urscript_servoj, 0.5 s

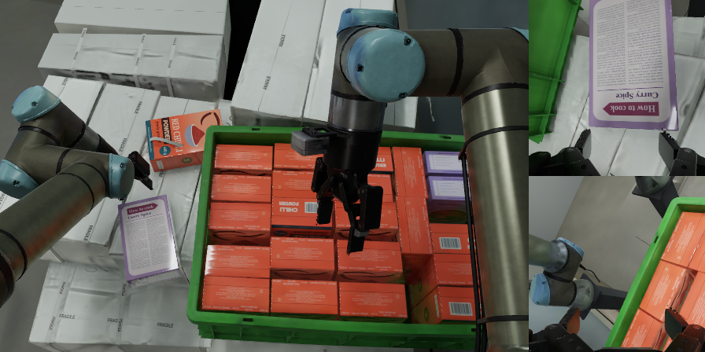R joints 101 -68 57 -38 -86 67, 409 -79 380, -66 -6 -75, 62 52 -58, 88. L joints 93 -69 108 -128 -114 -19, 552 363 86, 0 -40 -92, -39 84 -37, 71. Camera 113 -30 1061, 48 10 -87, 21 -98 0
servoj([1.7609, -1.1815, 0.9952, -0.6701, -1.5086, 1.1732]) # right
rq_move(0) # right
servoj([1.6223, -1.1983, 1.8790, -2.2419, -1.9929, -0.3381]) # left
rq_move(49) # left

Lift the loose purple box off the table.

servoj([1.7738, -1.0911, 0.9089, -0.5758, -1.4281, 1.2569]) # right
servoj([1.7155, -1.2228, 1.9534, -2.2757, -2.1708, -0.1964]) # left
rq_move(32) # left
